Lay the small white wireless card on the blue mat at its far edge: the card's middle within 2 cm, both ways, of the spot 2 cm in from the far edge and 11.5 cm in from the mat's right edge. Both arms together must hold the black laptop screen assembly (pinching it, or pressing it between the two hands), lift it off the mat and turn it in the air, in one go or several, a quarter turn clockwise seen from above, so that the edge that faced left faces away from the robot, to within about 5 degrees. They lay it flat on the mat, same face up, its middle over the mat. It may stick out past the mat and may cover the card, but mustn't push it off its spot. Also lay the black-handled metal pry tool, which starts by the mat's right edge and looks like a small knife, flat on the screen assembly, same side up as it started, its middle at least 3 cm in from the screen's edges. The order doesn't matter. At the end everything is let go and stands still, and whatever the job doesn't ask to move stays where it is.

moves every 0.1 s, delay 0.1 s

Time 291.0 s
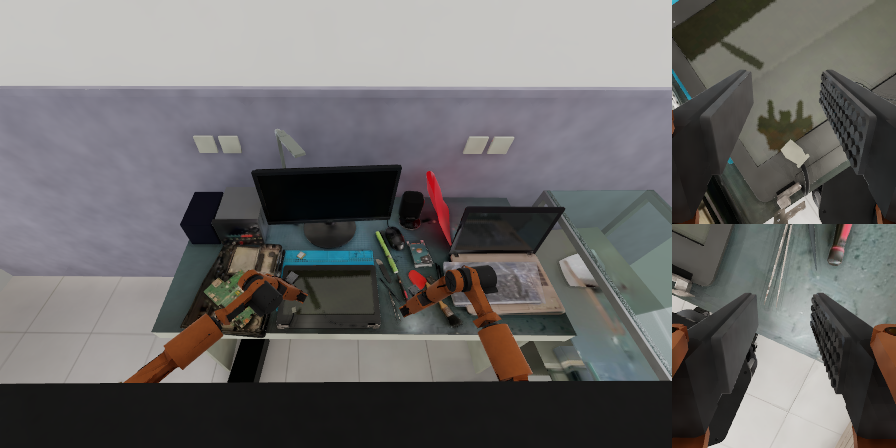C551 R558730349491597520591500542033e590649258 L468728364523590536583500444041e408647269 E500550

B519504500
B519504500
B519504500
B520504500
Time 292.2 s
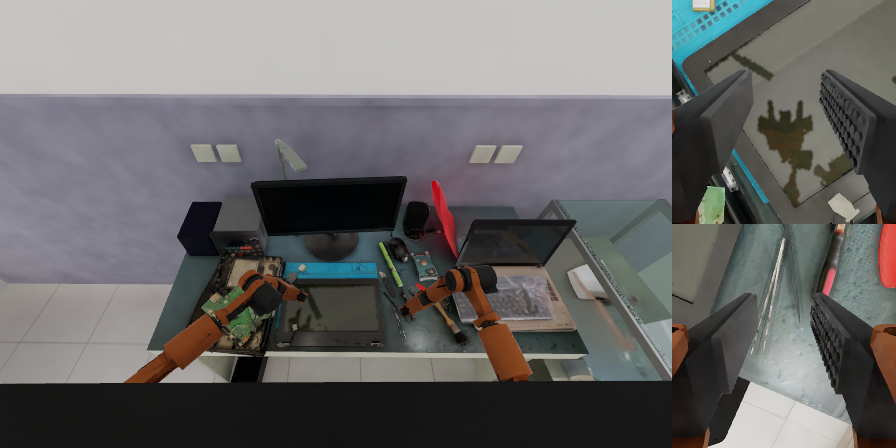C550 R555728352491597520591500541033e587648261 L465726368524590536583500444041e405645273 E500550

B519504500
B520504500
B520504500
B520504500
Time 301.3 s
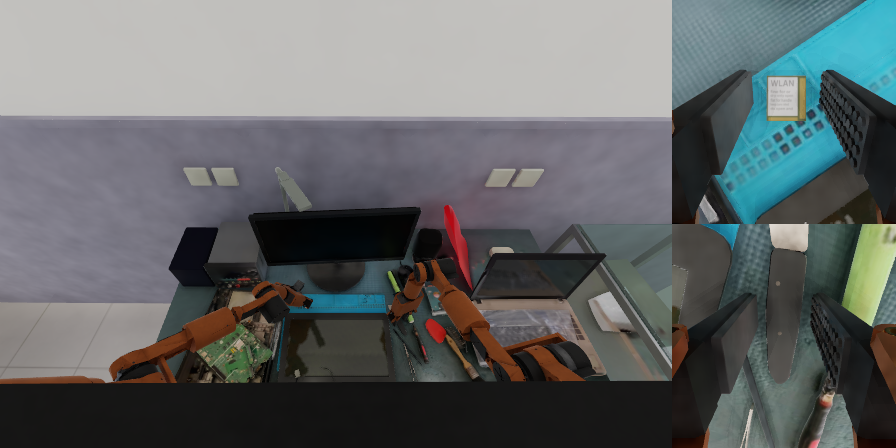C550 R554754348499600500591500541033e580641281 L471751367523590536584501445041e413642278 E500550

L501502500
L500501500
L500502500
L500502501
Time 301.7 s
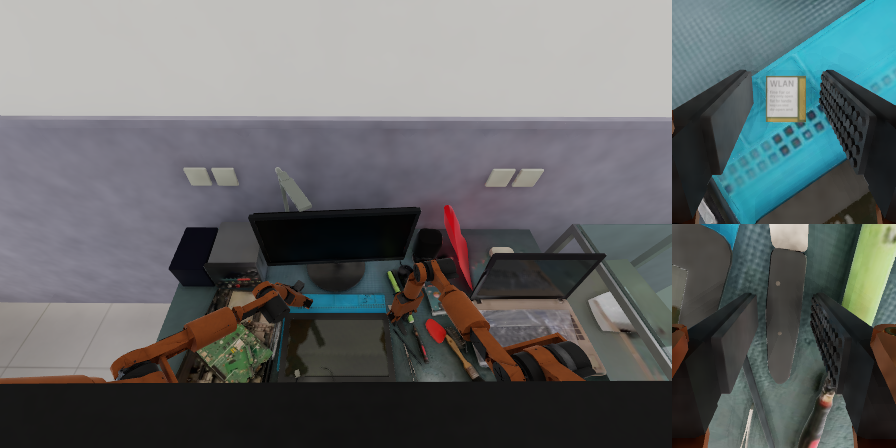C550 R554754348499600500591500541033e580641281 L471752367523590536584501445041e413642278 E500550

L501502501
L500502501
L501501500e497497505
L500501500e497497506
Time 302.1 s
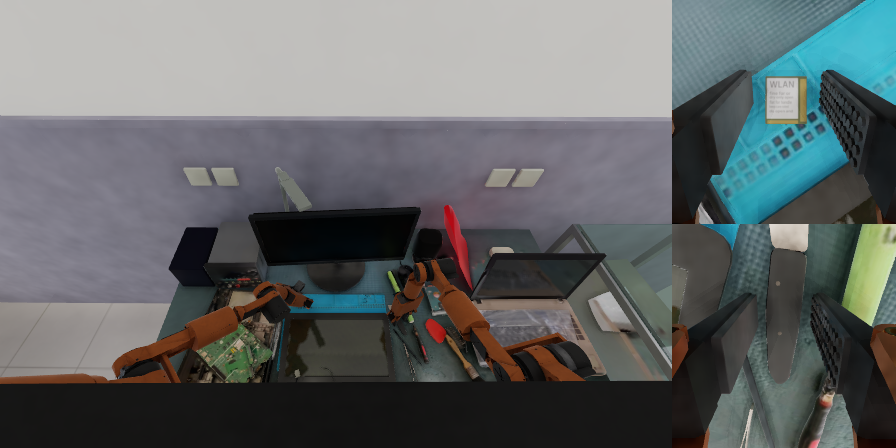C550 R554754348499600500591500541033e580641281 L472752367523590536584500445041e413642279 E500550

L500502501
L500502501
L500500500
hold
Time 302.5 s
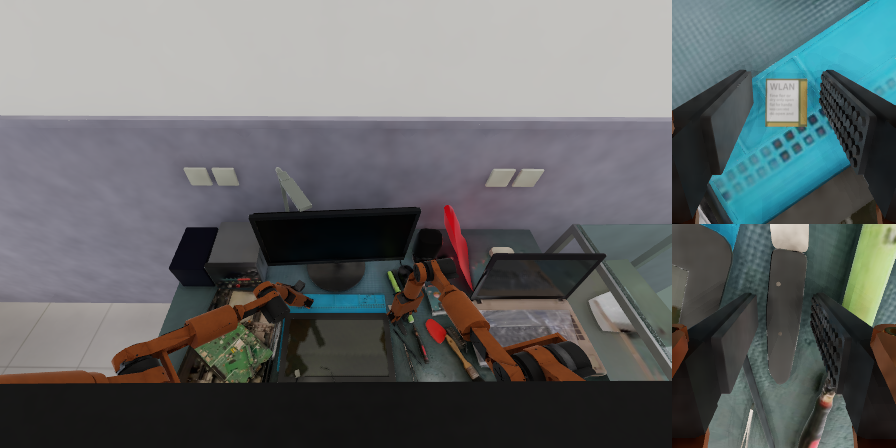C550 R554754348499600500591500541033e580641281 L471753367523590536584501445041e413641280 E500550

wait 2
R500500500500500500495 L500501500500500500495
R500499500500500500495 L500500500500500500495
R500499500500500500493 L500500500500500500495
R500500500500500500493 L500500500500500500493
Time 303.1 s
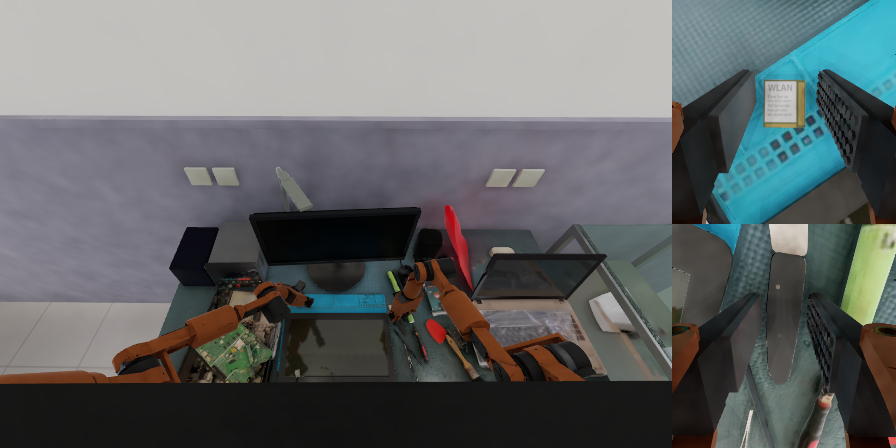C550 R554754348500600501591500541027e580641281 L472752367523590536584501445036e413641280 E500550

R500500500500500500493 L500500501500500500493
R500499500500500500493 L500500500500500500493
R500499500500500500493 L500500500500500500493
R500500500500500500493 L499500500500500500493
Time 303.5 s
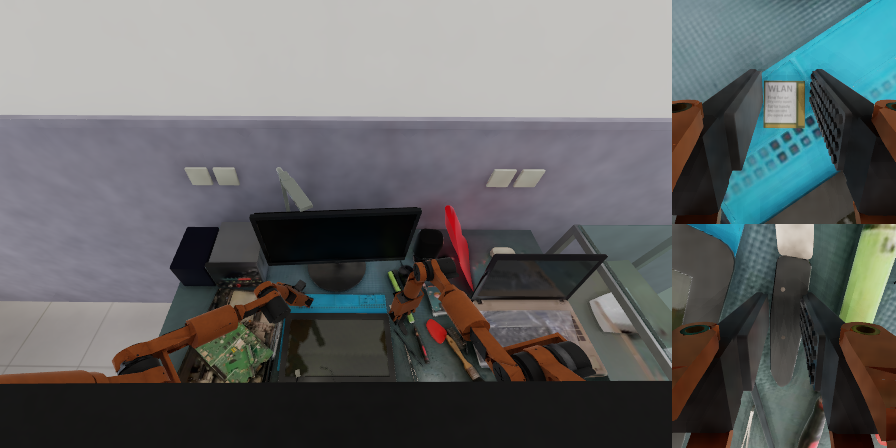C550 R554754348500600501591500541018e580641281 L472752367524590536584500445028e413641280 E500550

R500500500500500500493 L500499500500500500493
R500500500500500500495 L499499500500500500493
R500500500500500500495 L499499500500500500495
R500500500500500500507 L500500500500500500495
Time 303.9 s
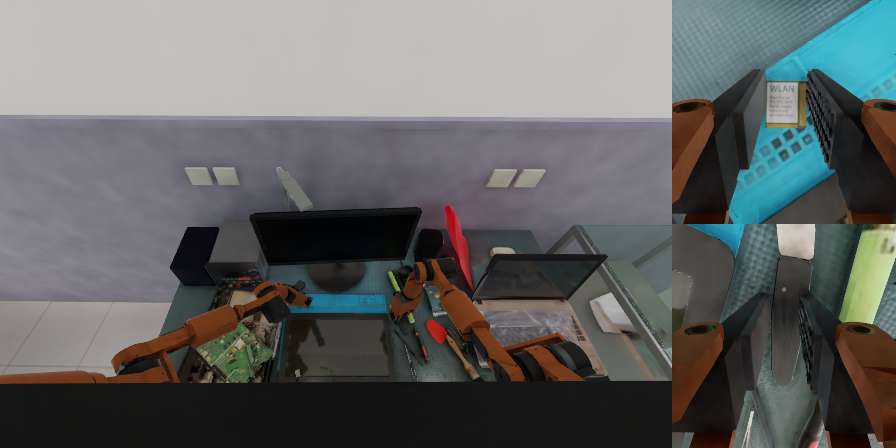C550 R554754348500600501591500541017e580641280 L472752367523590536584500445024e412641280 E500550

R500494500 L500495499500500500507
R500489500 L500490500
R501480500 L500485500
R501472499 L500480500
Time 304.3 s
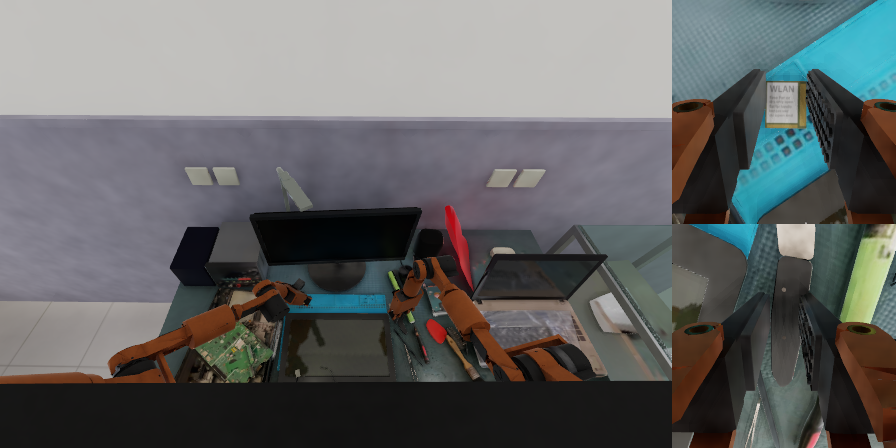C550 R552750348499600501591501542017e580641280 L471749367523590536584501445024e411642280 E500550

R499483499 L499488499
R501498498 L499498499
hold
hold
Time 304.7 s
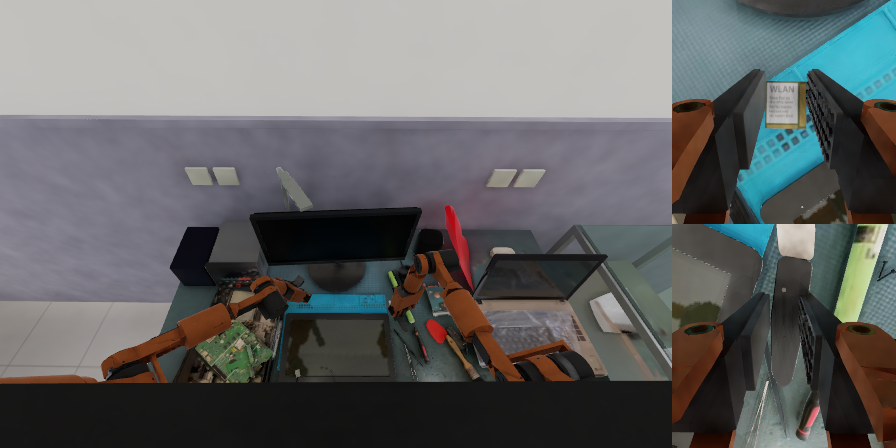C550 R552744348499600500591501542017e581643277 L471745367523590537584501445024e409642279 E500550

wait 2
R497500497 L507500501
R494500493500501500500 L513500501
R492500491 L515499500
R492500490500502500500 L514499500501500499500
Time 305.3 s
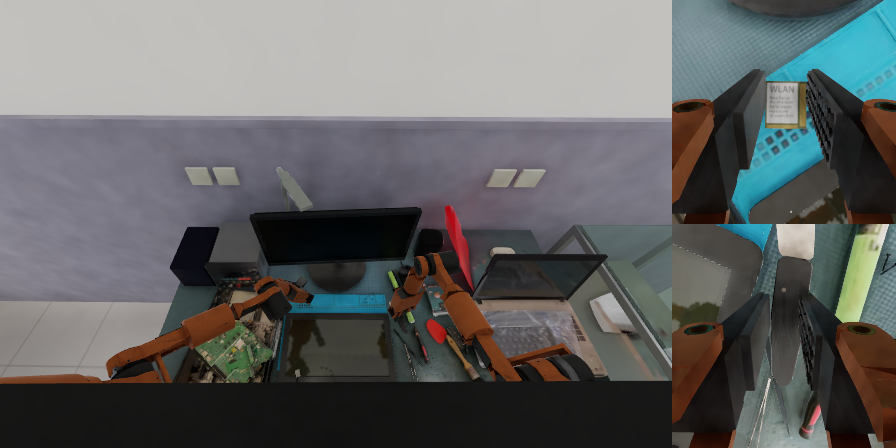C550 R552744346499600501591500540017e581644275 L475745367523590536584500446024e412642279 E500550

R492500490 L514500500
R493501491 L514501500
R493501491500501500500 L515500501501501500500
R492500491 L514500501
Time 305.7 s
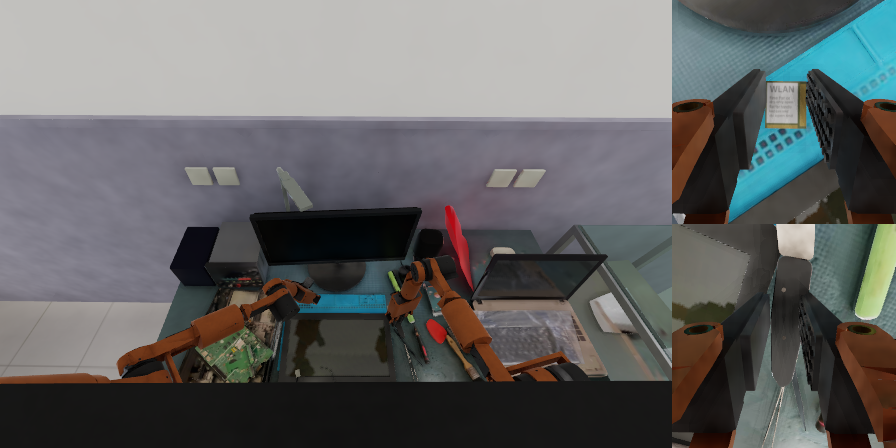C550 R549744342499600501592500538017e579645272 L481745367524590537584500445024e416641280 E500550

R492500491500501500500 L514500500
R493500491 L514499501501500499500
R493500491500502500500 L515499501
R492500491 L514500500
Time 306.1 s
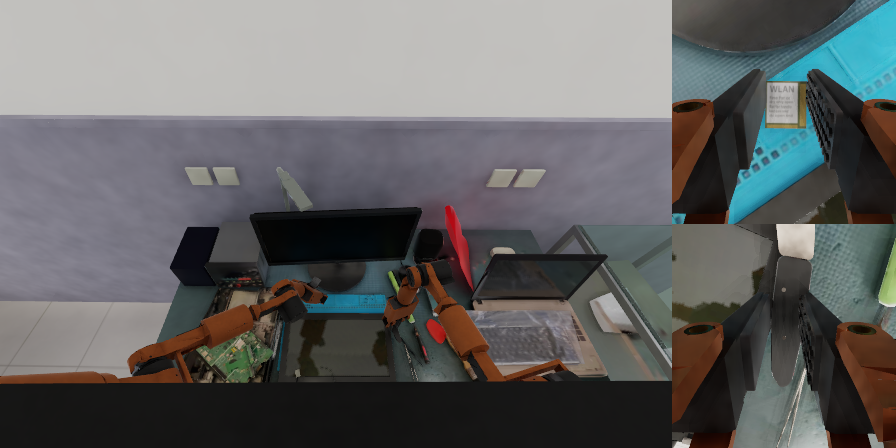C550 R546744338499600501593500536017e578646268 L487746367525589538584500445024e421640280 E500550

R492501491 L514501500501500500500
R492501491500501500500 L515500501
R493500491 L515500500
R493500492500501500500 L514499501501500499500e507495505
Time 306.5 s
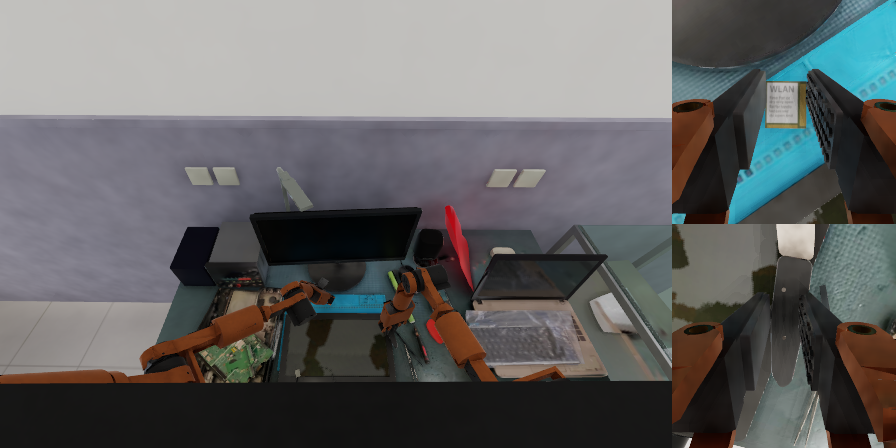C550 R543744335499600501594500535017e577647266 L492746367525589539584501445024e426639281 E500550

R493500492500502500500 L514500501e507495505
R492500491 L514500501
R492500490500501500500 L515499500
R492501490 L515499501501500499500
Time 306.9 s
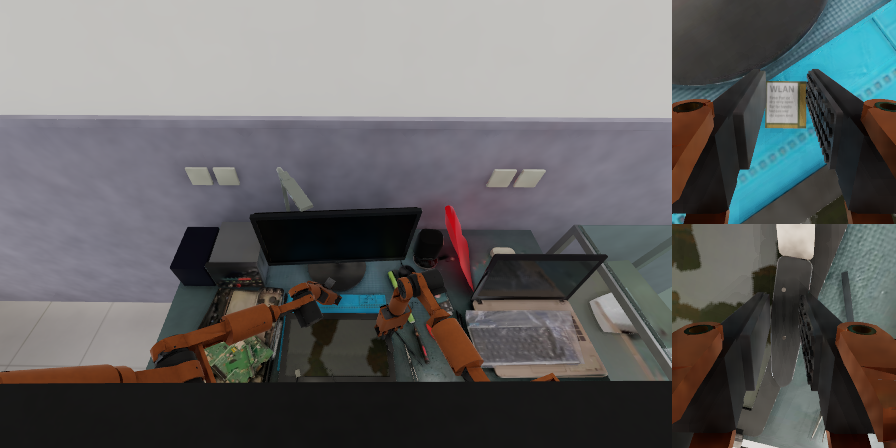C550 R539744331499600501595500533017e575647262 L499746367525588539584501445024e431636283 E500550

R492501491500501500500e501502496 L515500501
R492500491500502500500e502502497 L515499500
R493500491 L515499501501501500500
R493500492 L513500501
